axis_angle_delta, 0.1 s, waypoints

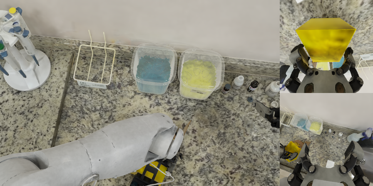R 561 -330 323, 78 24 -58, 29 -96 0, 120. L 427 -45 102, 0 0 -100, 29 96 0, 119. Camera 248 -28 1059, 36 5 -93, 13 -99 0

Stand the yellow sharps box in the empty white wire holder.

left position: 0.0 0.0 0.0; rotation: 0.56 0.72 -0.41 0.2; gripper: 10.4
